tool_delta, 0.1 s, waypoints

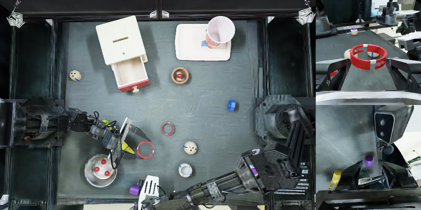R -85 813 -272, -35 93 -12, -20 -20 -96, 52. L -56 746 -97, 90 14 -42, -42 0 -91, 56. Camera 849, -1 100 8, 100 1 0

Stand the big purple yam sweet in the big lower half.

R490503488498498501501 L501500500500500500460
